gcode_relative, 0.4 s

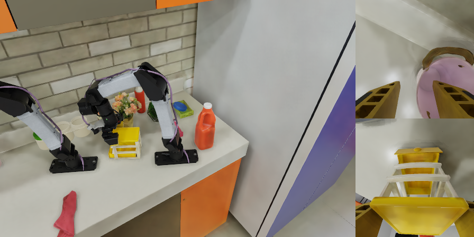R 66 27 107, -7 -22 -97, 99 -9 -5, 94. L -1 632 85, 41 34 -85, 79 -59 15, 50. Camera -742 -157 848, 77 -8 -63, -10 -99 1

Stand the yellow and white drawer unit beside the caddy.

T1 G91 G1 X-0.5 Y-2.5 Z19.9 A-0.8 B0.1 C0.0 S94.4
T2 G91 G1 X4.6 Y-11.8 Z33.8 A-0.6 B0.9 C-3.2 S94.4
